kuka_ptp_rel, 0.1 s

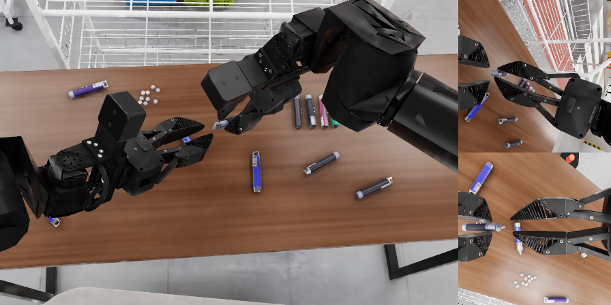R joints -60 -37 76 -90 1 17 70, 477 -63 128, -4 38 -93, 88 46 15, 14. L joints -59 51 -96 -112 72 10 11, 450 -22 143, 47 -72 -50, -79 -60 12, 19. Camera 145 -10 901, 34 -6 -94, -6 -100 5

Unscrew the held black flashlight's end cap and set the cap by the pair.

R: PTP_REL {A1 0.55, A2 0.11, A3 -0.66, A4 0.07, A5 0.45, A6 -0.09, A7 0.32}
R: GRIP(0.0)
L: PTP_REL {A1 0.04, A2 0.02, A3 -0.02, A4 -0.01, A5 -0.16, A6 -0.01, A7 0.04}
L: GRIP(19.9)
